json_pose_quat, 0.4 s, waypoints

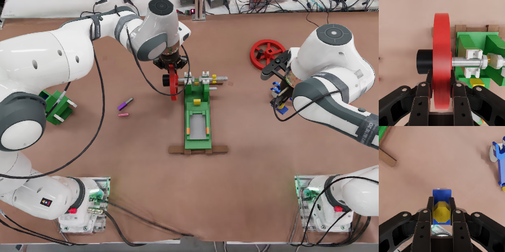R 293 -275 292, -1 -1 -100, 64 -77 0, 23. L 492 120 212, 6 0 -100, 0 -100 0, 23. Camera -47 30 1042, 33 2 -94, -1 -100 -3
{"right": {"position": [0.293, -0.275, 0.292], "rotation": [0.003, 0.941, 0.338, -0.008], "gripper": 0.023}, "left": {"position": [0.492, 0.120, 0.212], "rotation": [0.002, -1.000, -0.002, -0.028], "gripper": 0.023}}

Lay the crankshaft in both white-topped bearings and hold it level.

{"right": {"position": [0.309, -0.235, 0.156], "rotation": [-0.007, 0.967, 0.250, 0.041], "gripper": 0.000}, "left": {"position": [0.492, 0.119, 0.212], "gripper": 0.000}}
